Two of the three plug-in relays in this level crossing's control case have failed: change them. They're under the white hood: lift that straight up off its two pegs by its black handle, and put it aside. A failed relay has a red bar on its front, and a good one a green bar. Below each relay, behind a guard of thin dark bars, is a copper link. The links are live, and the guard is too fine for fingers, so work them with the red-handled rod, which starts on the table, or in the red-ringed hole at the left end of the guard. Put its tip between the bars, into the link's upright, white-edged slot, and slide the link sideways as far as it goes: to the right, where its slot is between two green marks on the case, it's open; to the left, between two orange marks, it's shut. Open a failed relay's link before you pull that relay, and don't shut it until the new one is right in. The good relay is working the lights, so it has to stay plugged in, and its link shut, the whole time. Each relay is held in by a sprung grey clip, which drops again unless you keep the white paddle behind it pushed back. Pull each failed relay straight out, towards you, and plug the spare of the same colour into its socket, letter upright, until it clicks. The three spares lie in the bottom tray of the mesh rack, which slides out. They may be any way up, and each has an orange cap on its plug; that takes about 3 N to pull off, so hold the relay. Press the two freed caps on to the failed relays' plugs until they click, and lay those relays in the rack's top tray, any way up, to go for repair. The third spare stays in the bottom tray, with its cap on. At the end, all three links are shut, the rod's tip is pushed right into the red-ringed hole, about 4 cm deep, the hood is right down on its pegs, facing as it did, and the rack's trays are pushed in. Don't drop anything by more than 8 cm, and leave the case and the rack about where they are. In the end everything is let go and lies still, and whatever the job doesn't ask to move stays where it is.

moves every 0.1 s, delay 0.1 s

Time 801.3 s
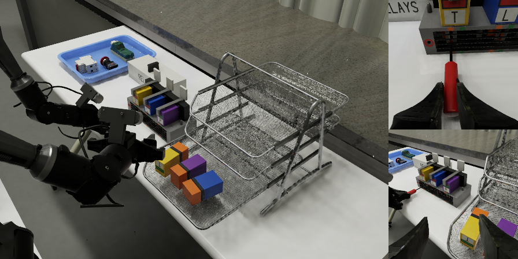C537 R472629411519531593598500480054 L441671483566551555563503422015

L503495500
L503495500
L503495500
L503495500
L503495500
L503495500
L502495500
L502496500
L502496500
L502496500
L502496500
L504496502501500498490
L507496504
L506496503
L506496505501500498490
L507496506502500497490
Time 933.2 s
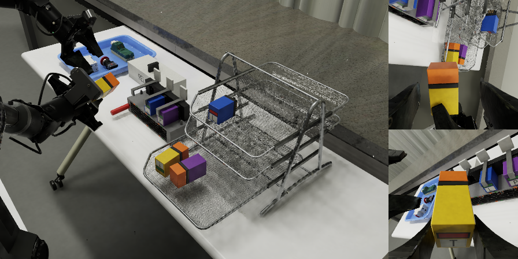C537 R439626449530527592567562460036 L439614463569561461551421468069

R501498500 L499508504
R500498500 L499508504
R500498500 L499508504
R500498500 L499508503
R501498500 L500507503
R500498500 L500505502
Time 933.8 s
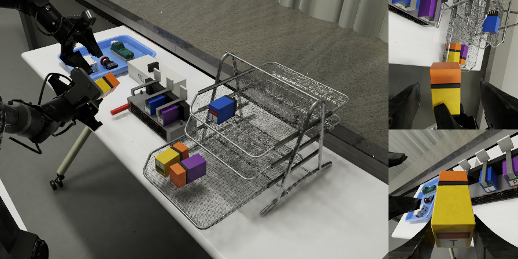C537 R439626449530527592567562460036 L439615464569561461552421468069

R500498500 L501505502
L501505501
R500498500 L501505501
L501505501
R500498500 L501505501
R500498500 L501505502
R500498500 L501504502
L501504501
L501503501
L501503501
L501503501
L501503501
L501503501
L501503501
L501503501
hold
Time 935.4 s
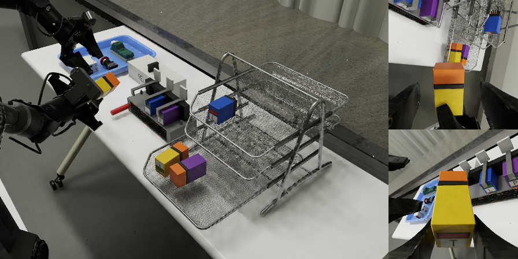C537 R440626449530526592567563460036 L439615464568562461553421468069

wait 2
R511500492500501496490
R522499483500502492490
R531500476499503489490
R534500473499504488490
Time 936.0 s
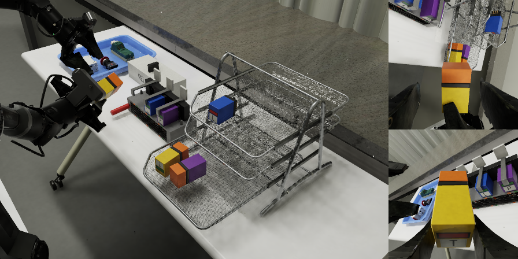C537 R444625445533525591570559459036 L439616464568562461553421469069

R535501472499505488490
R524501481500503492490
R524501481499504492490
R528501479499505492490
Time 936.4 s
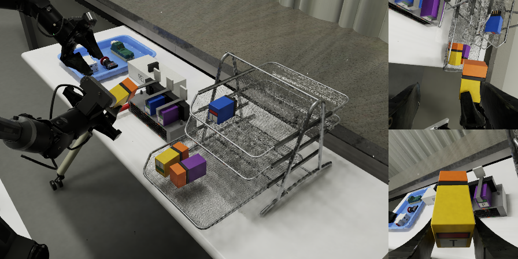C537 R454625437539521590575549456036 L439616464568562461553421469069

R534502474498506490490
R526502480499505493490
R525502480499505493490
R529502478498506493490
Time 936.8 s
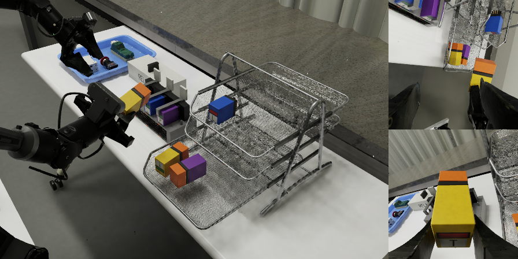C537 R463624430546518587577540451036 L439616464568562461553421469069

R535502473498508491490
R526502481499506494490
R526502480498507495490
R530502477498508495490
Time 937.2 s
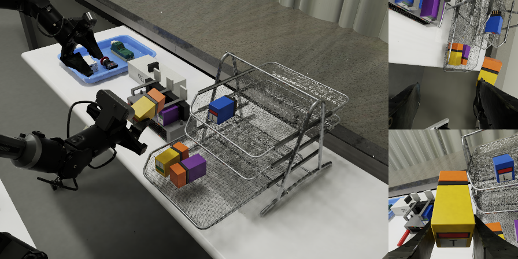C537 R472624423553515584578531445036 L439616464568562461553421469069

R535502472497509494490
R526503480498507496490
R526503480498507496490
R530502477497508496490
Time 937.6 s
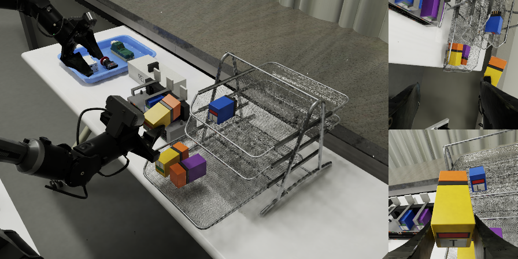C537 R481623415560514579576522438036 L439616464568562461553421468069

R537503472496509495490
R528504479498507498490
R529504480498507498490
R533503479497508498490
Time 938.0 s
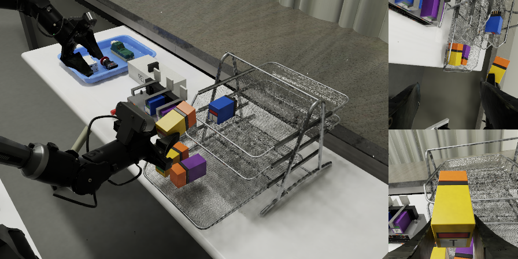C537 R490623408566513574573512433036 L439616464568562461553421468069

R540502475497509497490
R532501481499507499490
R535501491499506500490
R541501499499505501490
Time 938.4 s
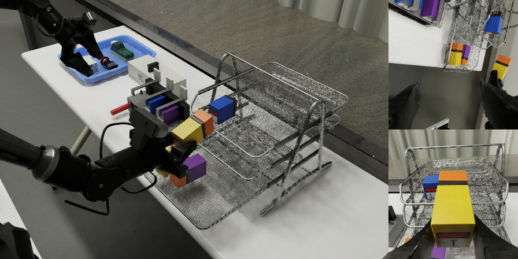C537 R499623402571514569569503428036 L439616464568562461553421468069

R547501501498506502490
R545502509499505503490
R542504517499504505490
R538504521499504506490
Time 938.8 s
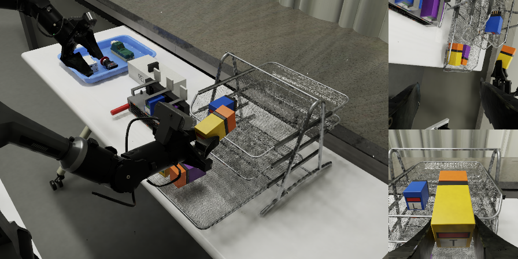C537 R511622405572515568568499427036 L439616464568562461553421468069

R537504524500504506490
R537503525500504506490
R534502523501504506490
R531506519499504508490
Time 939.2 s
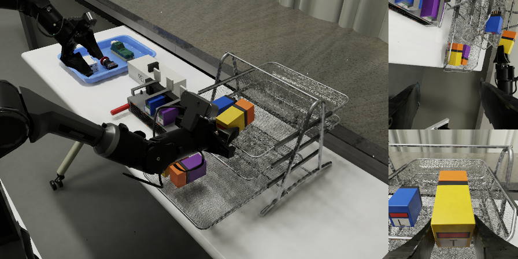C537 R522624414571520567569498428036 L439616464568562461553421468069

R527510517499504509490
R523513514498503510490
R518514512498503510490
R512507506500503507490
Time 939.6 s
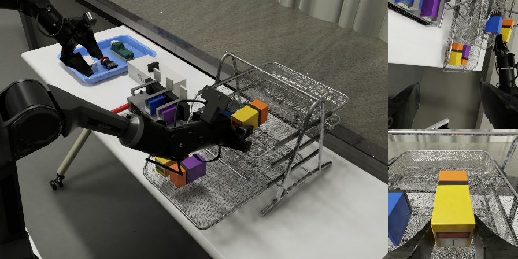C537 R530629421570529565569499427036 L439616464568562461553421468069

R507500502502503505490
R504495498503504503490
R503492498503504502490
R503492497503504502521
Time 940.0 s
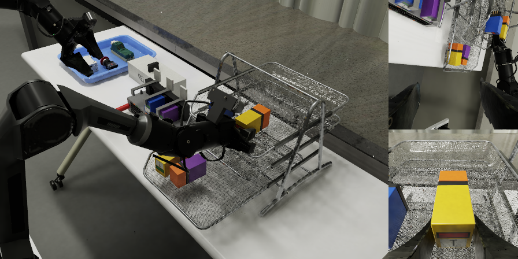C537 R531632422569533565569499428036 L439616464568562461553421468069

R503491497504504502521
R503491497504504502515
R503494496503503502500
R502494496503503502500
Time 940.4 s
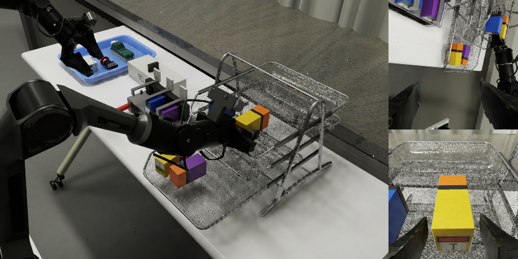C537 R532631423569533565569499427055 L439616464568562461553421468069

R502494496503504502500
R503494496503504502500
R503494495503504502500
R502495496503504502500
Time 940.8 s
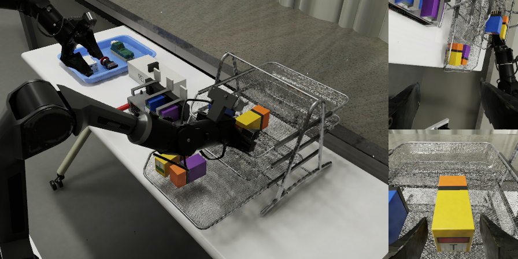C537 R532631423569533565569499427056 L439616464568562461553421468069

R494490488505504500500
R486485480507504497500
R477487471508504497500
R474493465507504498500
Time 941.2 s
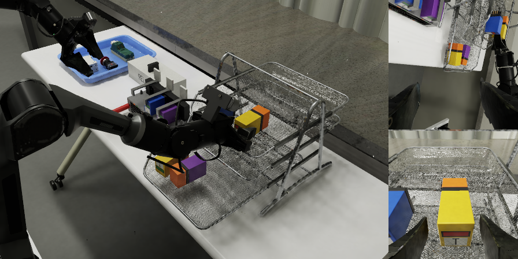C537 R528628421570528566569499428056 L439616464568562461553421468069

R474497463507505499500
R473500464506505499500
R473502464506505499500
R472504463505505500500
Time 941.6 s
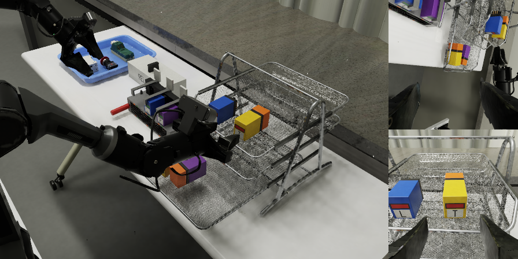C537 R518626411571521567569499428056 L439616464568562461553421468069

R482504472504505501500
R479510482502504503500
R472516489500503504500
R465521491499503505500
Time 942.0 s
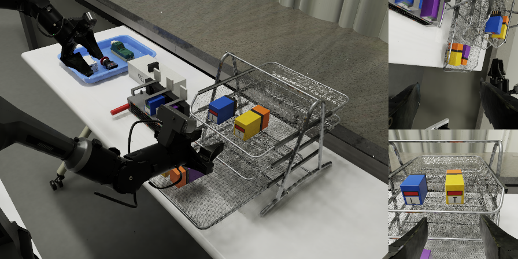C537 R509626404572518567568499427056 L439616464568562461553421468069

R465524499498502507500
R467526506497502509500
R469529510495501510500
R479528504495502510500
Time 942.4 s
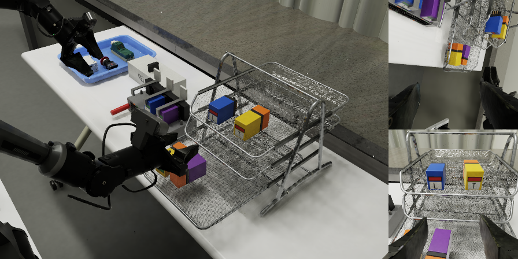C537 R496629407570520569571498429056 L439616464568562461553421468069

R480529503494501510500
R479529504493501511500
R478530506493500511500
R481529504493500510500
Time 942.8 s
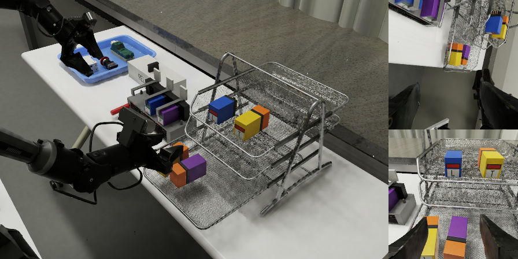C537 R488633410567526570573498431056 L439616464568562461553421468069

R484527502494500509500
R489523499494501508500
R491522498495501508505
R491522498495501508505
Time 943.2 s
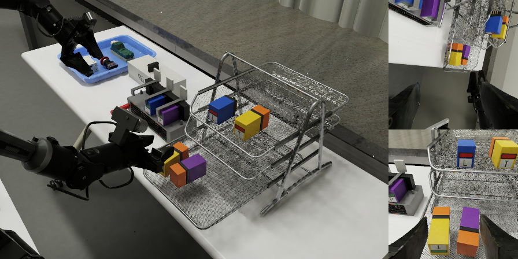C537 R483636413564531570574498433057 L439616464568562461553421468069

R491522499495500508500
R491522498494500507500
R491522498494500507500
R491521499494500507500
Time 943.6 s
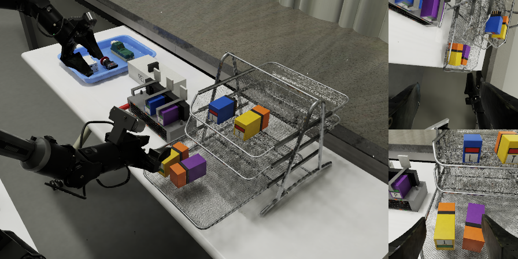C537 R481637414562533571575499434060 L439616464568562461553421468069

R492521498495501507500
R494519497496501507500
R497518496496502506500
R497518495496502506500
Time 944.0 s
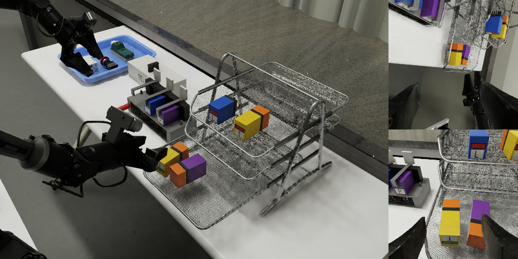C537 R479638415561535571576499435060 L439616464568562461553421468069

R498518495496502506500
R498517495496501506500
R498517496496501505500
R497517496496501506500
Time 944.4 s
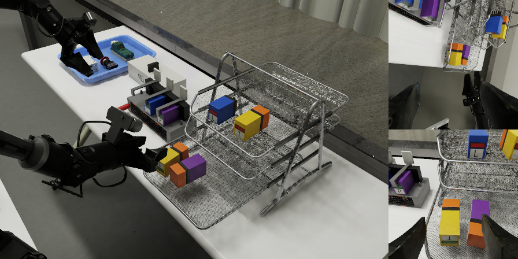C537 R479638414561535571576499435060 L439616464568562461553421468069

R497517496496501506500
R498517496496501506500
R498517496496501505500
R498516496497501505500
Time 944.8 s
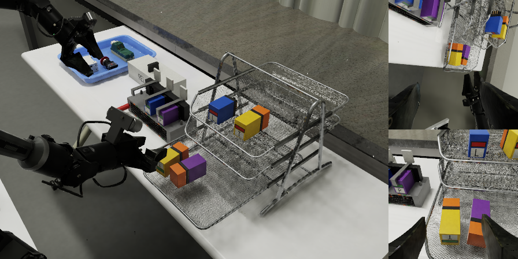C537 R479639414561536571576499435060 L439616464568562461553421468069

R498516496497501505500
R498516496497501505500
R498516496497502505500
R498516496497502506500
R499516495497502505500
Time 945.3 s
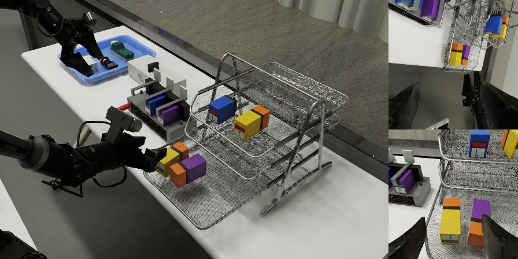C537 R479639415561536571576499435060 L439616464568562461553421468069

R499516495496501505500
R499516496496501505500
R498516496496501505500
R498516496497501505500
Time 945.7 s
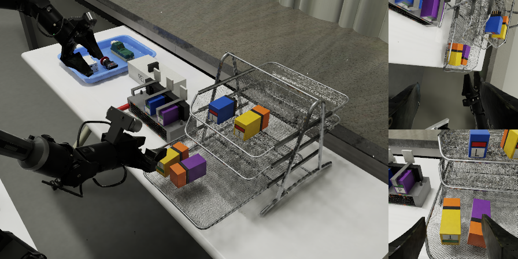C537 R479639415561536571576499435060 L439616464568562461553421468069

R498516496496501505500
R498516496496502505500
R498516496497502505500
R499516495497502505500
R499516496497501505500
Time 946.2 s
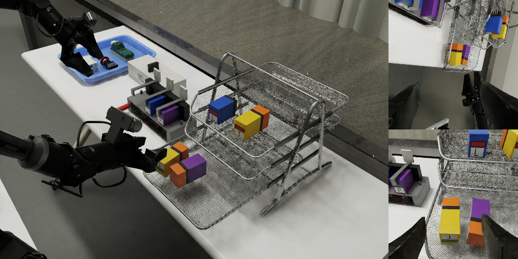C537 R479639414561536570576499435060 L439616464568562461553421468069

R499516496497501505500
R498516496497501505500
R499516495497502506500
R499516495497502506500
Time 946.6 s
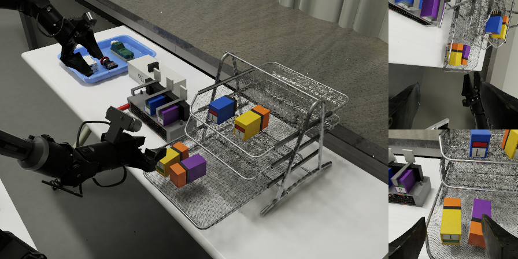C537 R479639415561536571576498435060 L439616464568562461553421468069

R499516495497502506500
R499516495497502506500
R499516495497502506500
R499516495497502506500
R499515495497502505500
R500513496497501504500
R500509498498501502500
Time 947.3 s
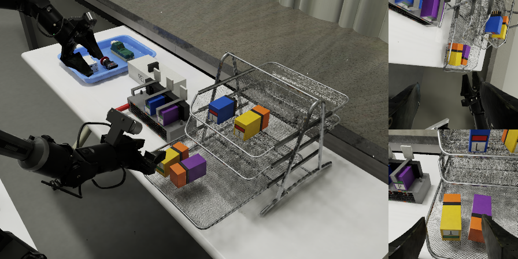C537 R478641414560538570576500435060 L439616464568562461553421468069

R500506499
R500505499
R499505500
R499505500
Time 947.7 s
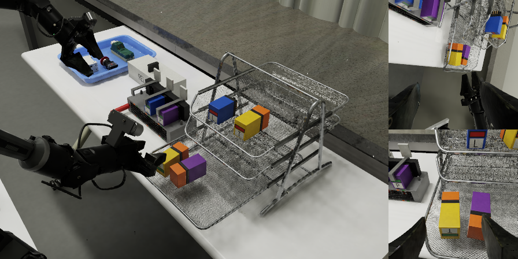C537 R479641414561539569575501434060 L439616464568562461553421468069

R499505500
R500516504496500503494
R502528508493501505494
R504534513492502506491
R507532517493502505493
R510525518496501502500
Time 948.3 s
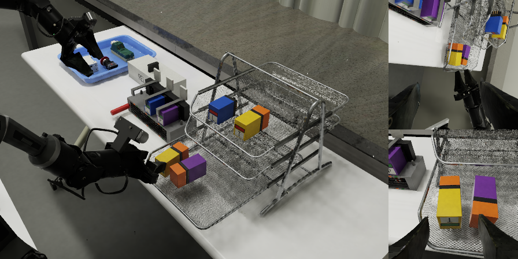C537 R479651415559549564573501432051 L439616464568562461553421468069

R512519517
R512514517
R511511516
R508504511503500498500
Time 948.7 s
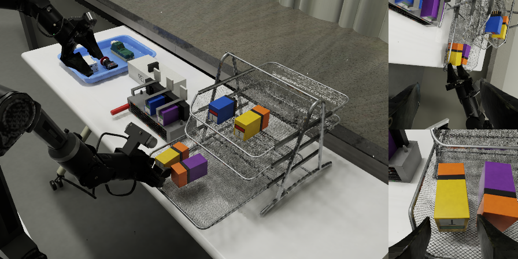C537 R482660419558553562573500432049 L439616464568562461553421468069

R506498507503500498500
R504494505503500498500
R503493504
R503493504502500498472
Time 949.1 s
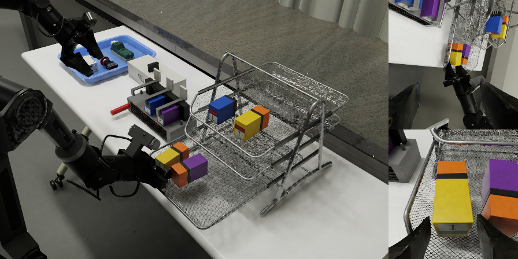C537 R483662421558553562573500432049 L439616464568562461553421468069

R503494504502500498472
R503494504502500498484
R503493504502500498485
R502493504502500498485
R503493504
R502494504
R499482500
R496470497
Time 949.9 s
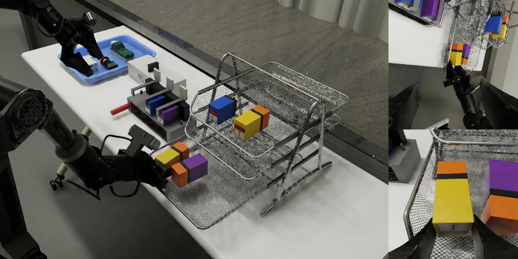C537 R483661421558553562573500431036 L439616464568562461553421468069

R486458488501499499490
R476452480
R473460486504500505490
R476469494507501511490
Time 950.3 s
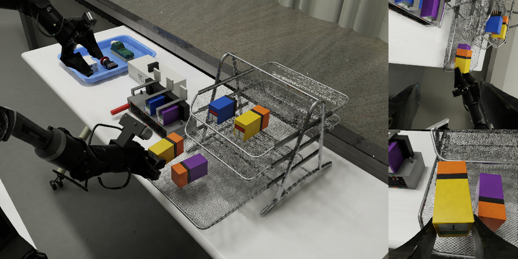C537 R479650416558552562572502431036 L439616464568562461553421468069

R481479505510503517490
R484481513512503519490
R486481518513503519490
R486482518513503520490
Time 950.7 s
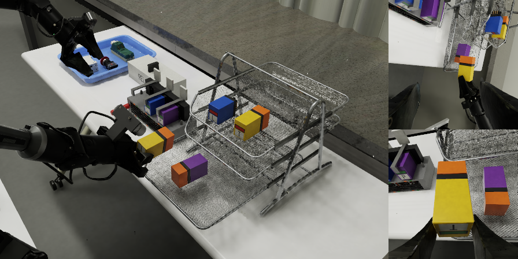C537 R473644416552556565566521428036 L439616464568562461553421468069

R485482518513503521490
R484483518513503522490
R485482518512503523490
R486482517512503523490
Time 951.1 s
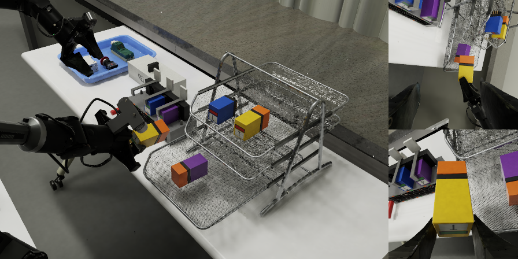C537 R468640421542558569555545429036 L439616464568562461553421468069

R486482517512503523490
R485482517511502523490
R484482518511502524490
R482483518511501525490
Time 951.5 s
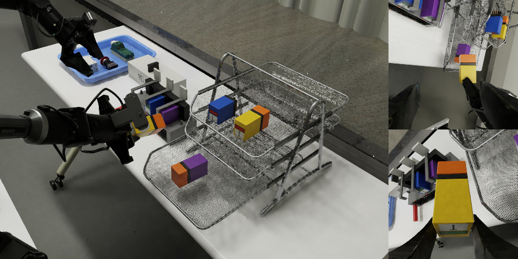C537 R465636426533559574537564433036 L439616464568562461553421468069

R481485518510500526490
R480486518509499527490
R479485518509499527490
R478484518509498527490
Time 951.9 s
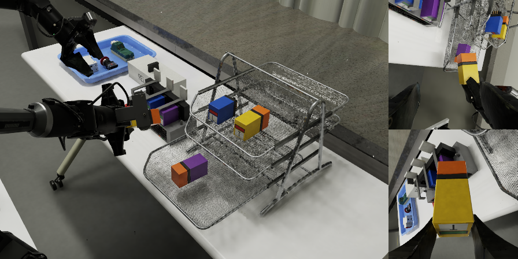C537 R462632430523558578516577438036 L439616464568562461553421468069

R477483518509498528490
R476482519510497528490
R475481519510496529490
R474479519510495529490
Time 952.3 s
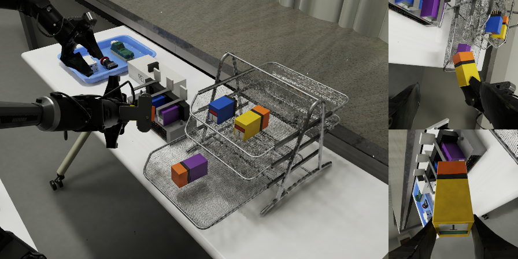C537 R460630434512557582493582444036 L439616464568562461553421468069

R473478519509495529490
R471476518509493530490
R470475518510493530490
R470474517510492531490
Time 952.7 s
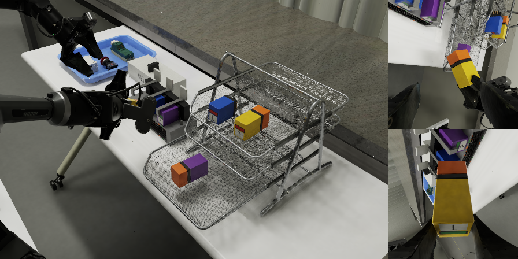C537 R457627439500553585470581449036 L439616464568562461553421468069

R469473517510491531490
R469471517511491531490
R468469517511490531490
R468467516511489531490
